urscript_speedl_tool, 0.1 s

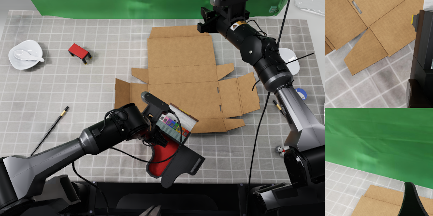R 125 552 490, -38 38 84, 92 10 37, 33. L -49 710 178, 11 98 14, 82 -1 -58, 10. Camera 856, -2 94 34, 100 2 0

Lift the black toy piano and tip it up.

speedl(in_tool([0.051, -0.099, -0.050, 0.09, 0.33, -0.06]), a=5) # right
rq_move(170) # right
speedl(in_tool([-0.006, -0.012, -0.009, 0.04, 0.01, -0.42]), a=5) # left
rq_move(255) # left
